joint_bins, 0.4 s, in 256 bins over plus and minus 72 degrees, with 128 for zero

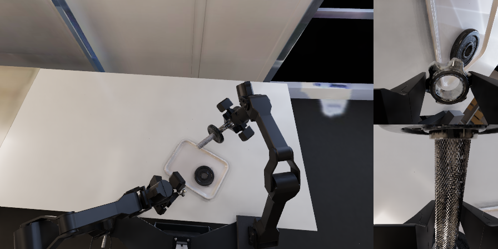R joints 11 121 109 -67 -12 60, 434 -176 150, 13 25 -96, -72 -64 -26, 20. L joints -62 74 27 1 1 -110, 148 13 71, 30 -62 -72, 62 -45 65, 42. Camera 58 -8 914, 43 2 -90, 7 -100 1

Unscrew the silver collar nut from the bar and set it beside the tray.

128 128 128 128 128 128 1 128 128 128 126 129 129 0
